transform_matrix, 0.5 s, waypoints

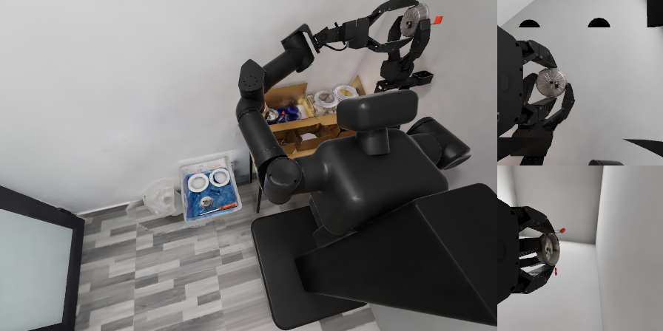R 327 -240 609, 28 11 95, 96 -11 -27, 82. L 323 -247 599, -36 -88 30, -52 -8 -85, 80. Camera -206 369 885, 49 -11 -86, -23 -97 0
right matrix: -0.073 0.958 0.278 0.327 -0.988 -0.107 0.110 -0.240 0.135 -0.267 0.954 0.609; gripper: 0.082
left matrix: -0.773 -0.523 -0.358 0.323 0.463 -0.080 -0.883 -0.247 0.433 -0.848 0.304 0.599; gripper: 0.080

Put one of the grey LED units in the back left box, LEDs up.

right matrix: -0.073 0.958 0.279 0.328 -0.988 -0.107 0.108 -0.240 0.133 -0.268 0.954 0.608; gripper: 0.064
left matrix: -0.772 -0.523 -0.360 0.322 0.463 -0.076 -0.883 -0.247 0.435 -0.849 0.301 0.597; gripper: 0.098
